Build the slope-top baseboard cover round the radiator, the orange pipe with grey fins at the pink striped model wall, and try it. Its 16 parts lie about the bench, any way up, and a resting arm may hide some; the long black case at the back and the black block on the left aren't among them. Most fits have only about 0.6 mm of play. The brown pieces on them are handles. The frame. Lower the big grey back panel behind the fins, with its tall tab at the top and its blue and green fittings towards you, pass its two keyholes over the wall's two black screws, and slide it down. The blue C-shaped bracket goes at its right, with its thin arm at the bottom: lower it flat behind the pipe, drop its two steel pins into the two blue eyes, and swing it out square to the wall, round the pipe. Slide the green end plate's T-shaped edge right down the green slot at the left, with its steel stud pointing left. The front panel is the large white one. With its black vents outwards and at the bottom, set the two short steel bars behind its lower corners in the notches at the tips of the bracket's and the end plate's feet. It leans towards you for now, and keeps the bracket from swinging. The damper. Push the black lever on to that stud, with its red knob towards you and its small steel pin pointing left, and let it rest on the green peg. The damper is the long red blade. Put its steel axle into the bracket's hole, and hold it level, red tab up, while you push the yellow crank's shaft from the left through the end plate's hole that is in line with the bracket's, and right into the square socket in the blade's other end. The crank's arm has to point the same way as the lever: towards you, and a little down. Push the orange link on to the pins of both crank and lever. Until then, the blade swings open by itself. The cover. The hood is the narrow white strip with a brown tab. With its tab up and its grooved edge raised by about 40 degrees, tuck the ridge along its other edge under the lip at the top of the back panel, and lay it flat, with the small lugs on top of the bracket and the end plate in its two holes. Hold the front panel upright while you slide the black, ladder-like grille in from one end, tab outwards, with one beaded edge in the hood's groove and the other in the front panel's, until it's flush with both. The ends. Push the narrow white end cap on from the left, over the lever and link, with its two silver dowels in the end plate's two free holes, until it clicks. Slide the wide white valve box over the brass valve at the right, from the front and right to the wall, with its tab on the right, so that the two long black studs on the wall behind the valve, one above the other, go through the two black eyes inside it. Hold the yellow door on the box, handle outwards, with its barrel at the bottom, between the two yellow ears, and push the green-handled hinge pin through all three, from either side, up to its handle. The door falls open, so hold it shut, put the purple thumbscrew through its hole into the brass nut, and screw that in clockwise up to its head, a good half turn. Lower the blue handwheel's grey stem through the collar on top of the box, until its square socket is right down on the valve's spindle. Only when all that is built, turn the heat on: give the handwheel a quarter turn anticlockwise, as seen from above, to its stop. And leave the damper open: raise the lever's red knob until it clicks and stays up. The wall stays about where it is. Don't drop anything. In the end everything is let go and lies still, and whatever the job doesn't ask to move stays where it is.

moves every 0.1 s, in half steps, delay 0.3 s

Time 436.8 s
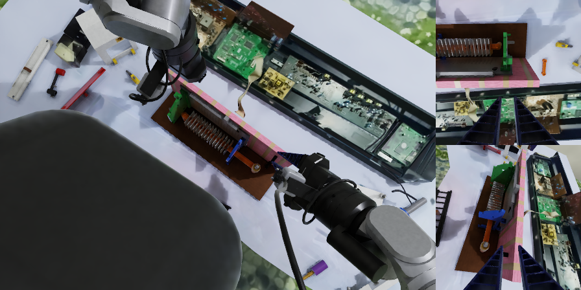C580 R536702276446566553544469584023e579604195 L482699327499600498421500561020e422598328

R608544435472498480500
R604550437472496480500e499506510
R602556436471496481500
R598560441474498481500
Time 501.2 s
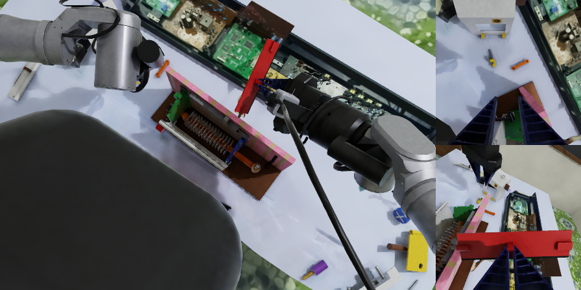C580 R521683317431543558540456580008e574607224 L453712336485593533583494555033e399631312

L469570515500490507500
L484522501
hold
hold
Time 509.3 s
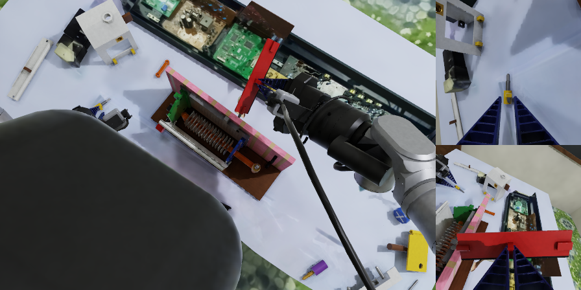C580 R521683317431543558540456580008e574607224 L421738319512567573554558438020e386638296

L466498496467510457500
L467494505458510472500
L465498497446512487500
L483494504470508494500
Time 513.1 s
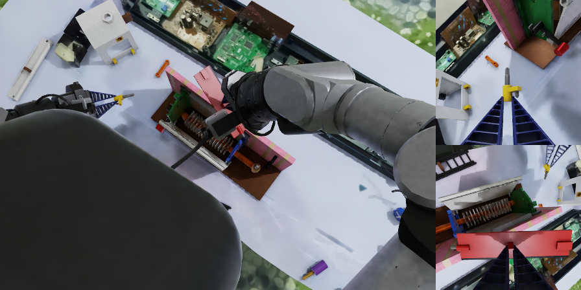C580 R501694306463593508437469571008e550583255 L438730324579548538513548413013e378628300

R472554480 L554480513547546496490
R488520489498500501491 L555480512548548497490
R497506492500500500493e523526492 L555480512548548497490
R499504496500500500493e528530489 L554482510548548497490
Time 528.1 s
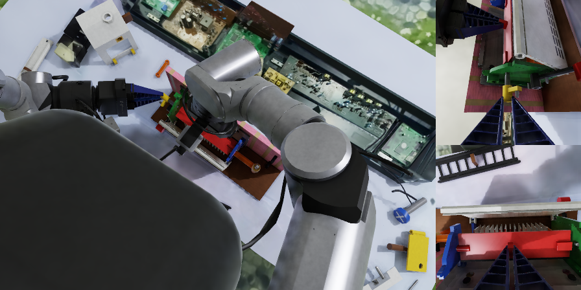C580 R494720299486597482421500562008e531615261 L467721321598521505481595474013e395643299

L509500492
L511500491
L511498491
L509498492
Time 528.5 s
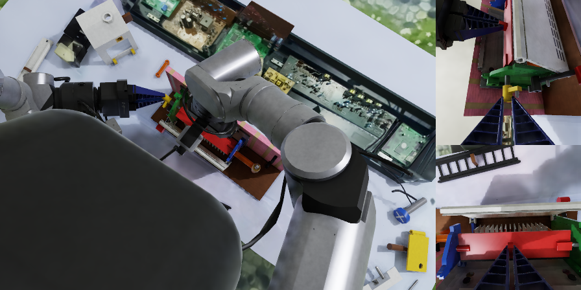C580 R494720299486597482421500562008e531615261 L468721320598521505481595474013e395642299

L512498490
L512498490
L511498488
L509498492
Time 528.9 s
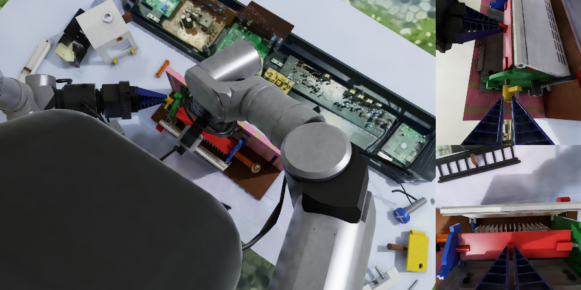C580 R494720299486597482421500562008e531615261 L470721320597522506480595474013e395642299

L506498494
L504498495
L504498495
L504498495
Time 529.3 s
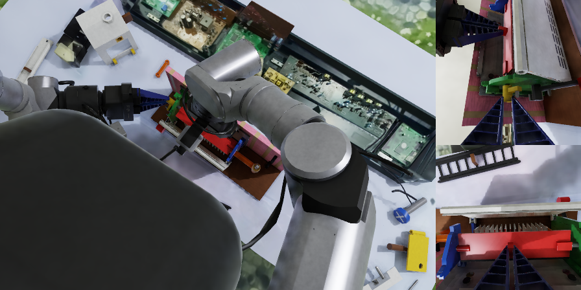C580 R494720299486597482421500562008e531615261 L471721319597522505480595474013e395642299

L504498495
L502498496
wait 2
L504500495
L506500494
L504498495
L504498495
L504500495
L502500496
L502500496
L502500496
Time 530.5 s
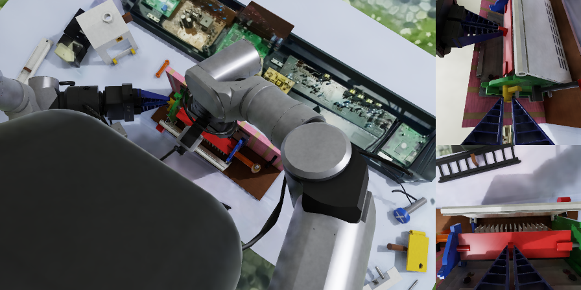C580 R494720299486597482421500562008e531615261 L471721318597522505480595474013e395642300

L504500495
L504500495
L502500496500500500514
L502500496500500500510
L503500498500500500507
hold
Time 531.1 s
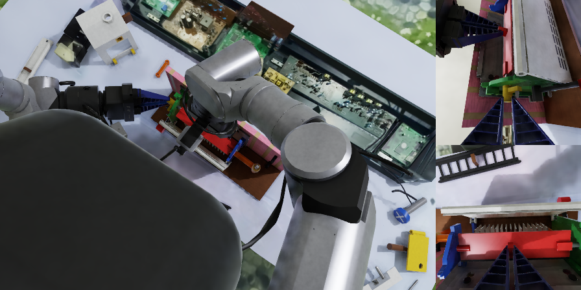C580 R494720299486597482421500562008e531615261 L471721318598521505481595474015e395642299

hold
hold
hold
hold
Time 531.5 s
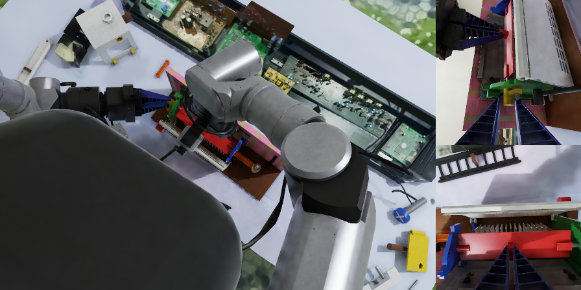C580 R494720299486597482421500562008e531615261 L472721318598521505481595474023e394641299

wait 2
L476496499
L454490499
L441490498
L446490497
L467496497
L487500499
hold
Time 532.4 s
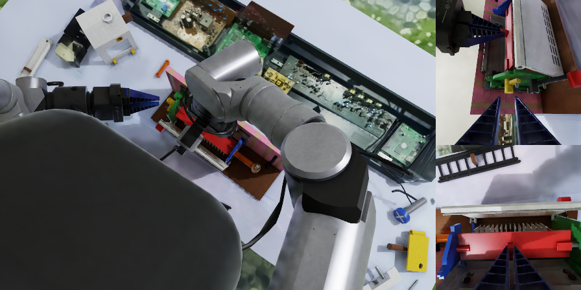C580 R494720299486597482421500562008e531615261 L462719317598521505481595475023e391640299

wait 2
R500500500506500494493 L494508513478478495495
R500500500512500490493 L492516524458458491495
R502498499510498493493 L494520523453452490500
L495518525453452490500
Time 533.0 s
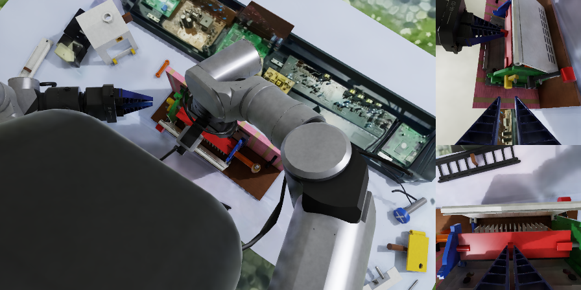C580 R494720299488598484422500562008e532614261 L460719319597521510484593467021e389640298

L496516524452452488500
Re501512494 L496516524452452488500
Re503514493 L495516525452452488500
L495516525452452488500
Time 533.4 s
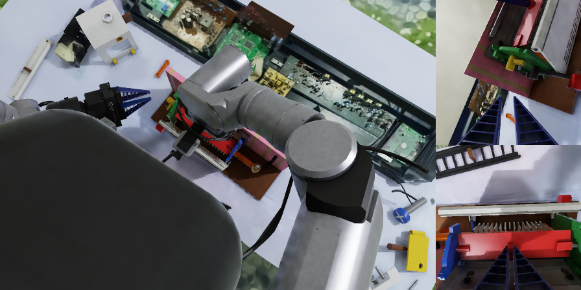C580 R494720299490599488421500561008e533613261 L458724324590522537508576435019e386641293

L496516527452452488500
L497514525454452487500
L497514525454452487500
L496516524453452490500
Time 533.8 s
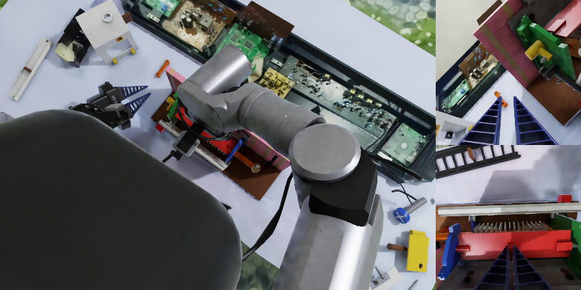C580 R494720299490599488421500561008e534614260 L456728330575534558540547421019e383641291

L497514525455452489500
L499512524454454487500
L513526539465466490500
L533536558478476493500
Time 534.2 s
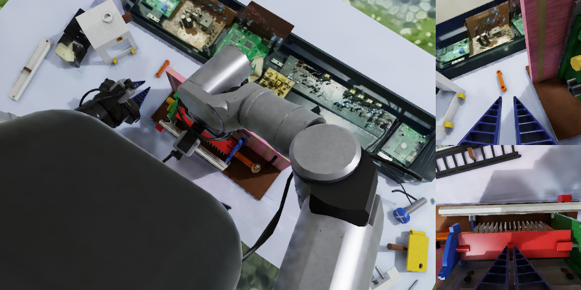C580 R494720299490599488421500561008e534614260 L454733335554551567570516431019e382640292

L521524539491488497500
L506504517
hold
hold
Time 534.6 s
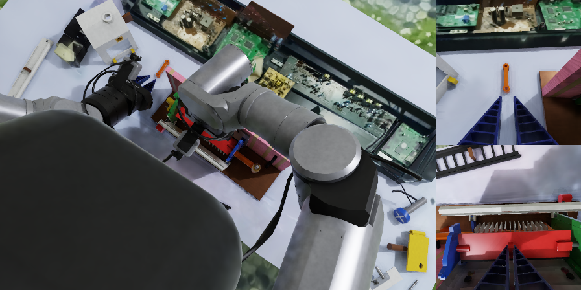C580 R494720299490599488421500561008e534614260 L458739343545561565583500444019e386641294

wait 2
L509510513
L515520523
L519520529
L515518526
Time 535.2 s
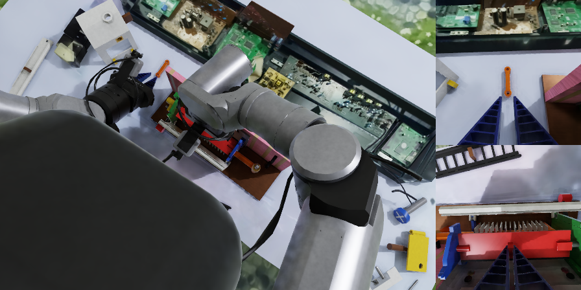C580 R494720299491599488421500561008e534614260 L458740343545562565582500443019e388642294

L511514521
L506510517
L505506511
L505502508
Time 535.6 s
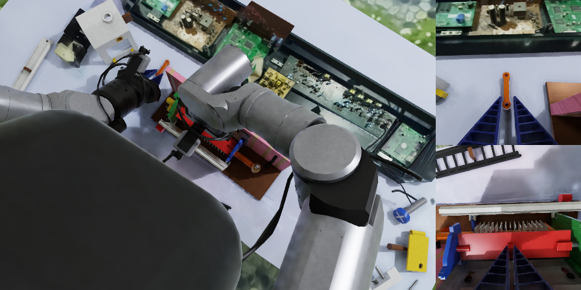C580 R494720299491599488421500562008e534614260 L461744348545561565582500443019e393644295

L503500505500498500482
L501500502500498500482
L501500502500500500494
L501498502500500500494
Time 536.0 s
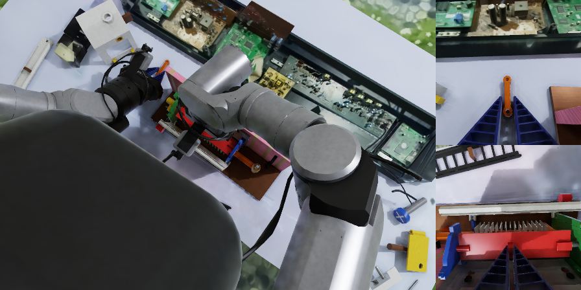C580 R494720299491599488421500562008e534614260 L462745349544561565583500444007e394645295

L501498502500500500494
hold
hold
hold
hold
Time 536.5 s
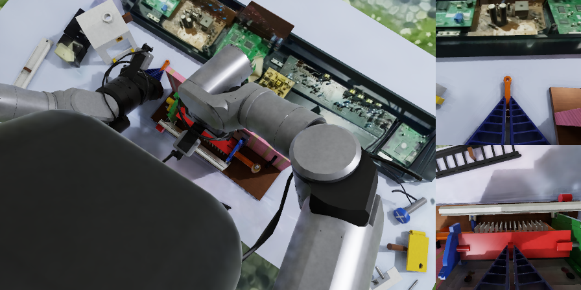C580 R494720299491599488421500562008e534614260 L462745349544562565583500444007e393644296

L498470501
L497442499
L475424488488480508494
L476452482487478509494
L475440473482474509494
L448430467471456519494
L453414468469450518494e495468525
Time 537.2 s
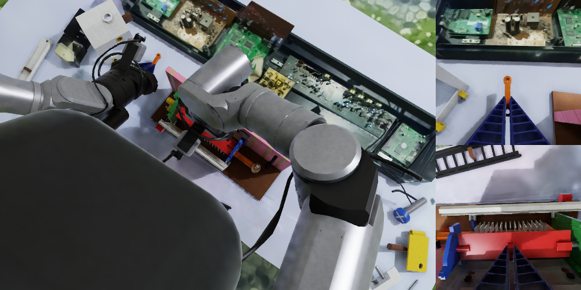C580 R494720299491599488421500562008e534614260 L458733349535566566588501453007e388637301

L467424464467450515494e510486520
L467436467465448516494
L478448469463450512494
L485456469462448508494
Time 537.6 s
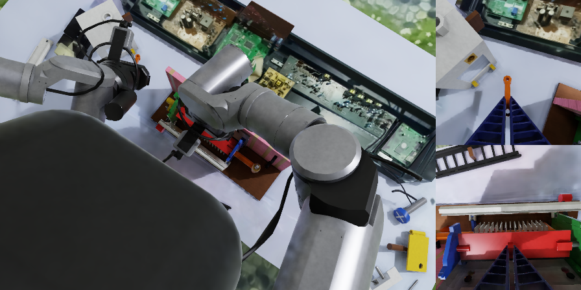C580 R494720299491599488421500562008e534614260 L445719341500584554599508487007e387631306

L489470472461446506494
L496480472459448503494
L506490472459448496494
L511498474458446491494e517488515
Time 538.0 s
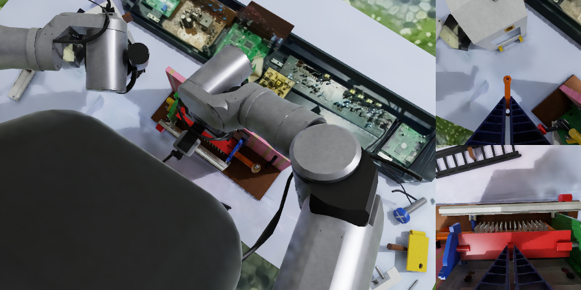C580 R494720299491599488421500562008e534614260 L440711332478595522596518520008e393629311

L521510474458448487494e513490513
L526516481460450483494
L538528478460450476494
L543534482463450472494
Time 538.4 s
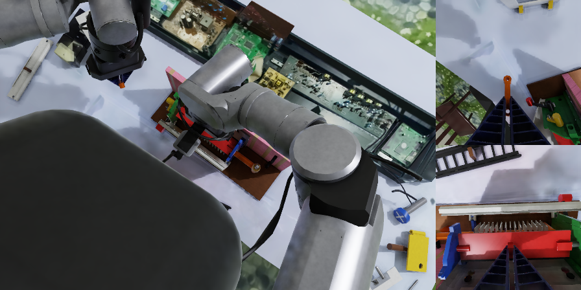C580 R494720299491599488421500562008e534614260 L443710325483597482585523548008e397630312

L551542483465452465494
L558546486468452461494
L559564481476464470494
L559580476484476479494
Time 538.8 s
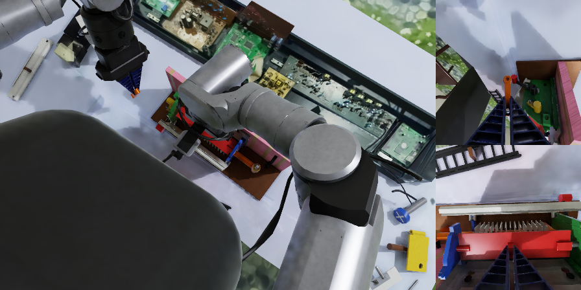C580 R494720299491599488421500562008e534614260 L454716321516588456570522568008e401634310

L536548482492488491494
L507516496496494501494
hold
hold
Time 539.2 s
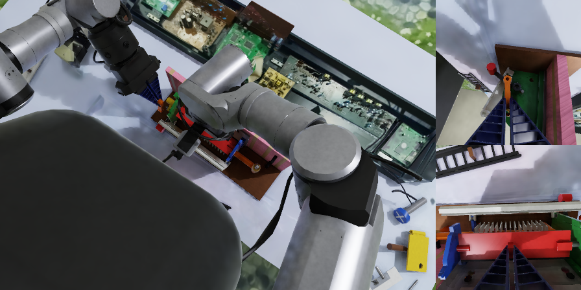C580 R494720299491599488421500562008e534614260 L465728317539577450560520577008e408641306

hold
hold
hold
hold
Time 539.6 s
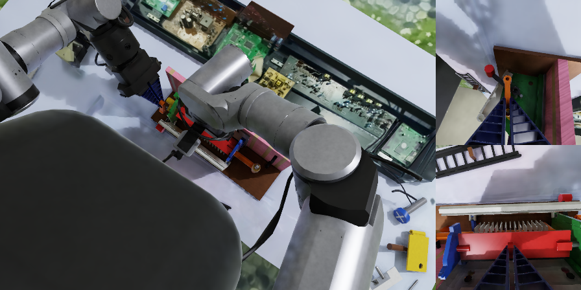C580 R494720299491599488421500562008e534614260 L465729317539577450559521578008e410641306

R500500500502500499493 L503498498501502497494
R499500498502500496493 L507496496502506496494
R497500499 L504496495
hold
L496502498
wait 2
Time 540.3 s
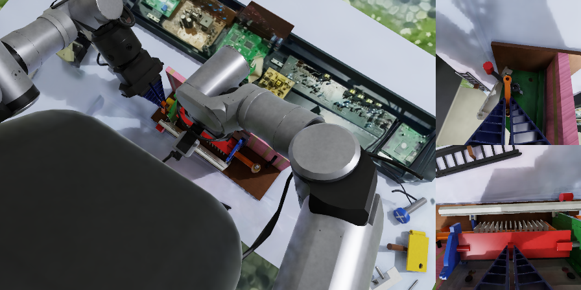C580 R494720299492599489422501562008e534614260 L466728316539577449562519576008e410641306

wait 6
L502500499
L503500498
L505500497
L508500497
L508500497
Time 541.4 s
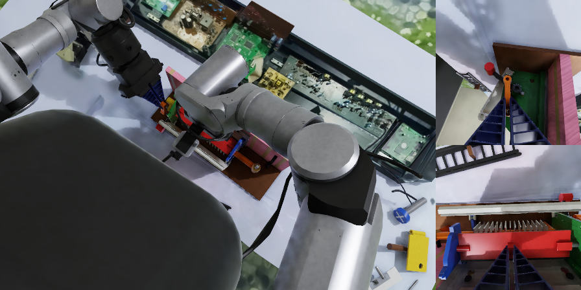C580 R494720299492599489421501562008e533614260 L466728316539577449562519576008e409641306

L508500495
L508500495
L507500496
L507500496
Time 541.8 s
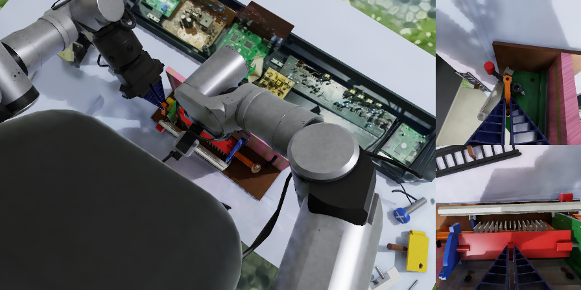C580 R494720299492599489421501562008e533614260 L467728316538577449562519576008e409642305

L508500495
L508500495
L507500496
L505500497
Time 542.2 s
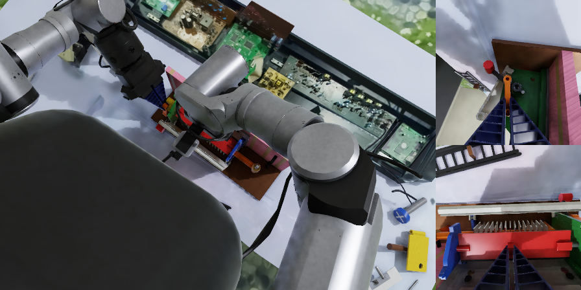C580 R494720299492599489421501562008e533614260 L467728315538577449562519576008e409642305

L505500497
L506500498
L506500498
L505500497
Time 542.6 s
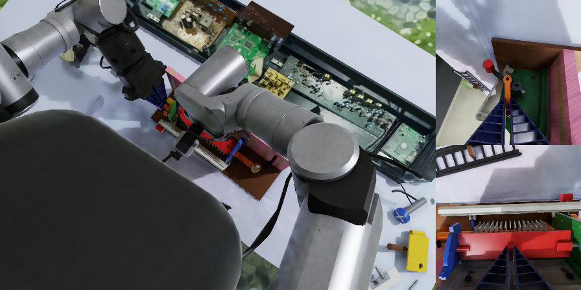C580 R494720299492599489421501562008e533614260 L468728315538577450562519576008e409642305

L505500497
L505500497
L505498497
L507498496
L507498496
L508498495
L510498493
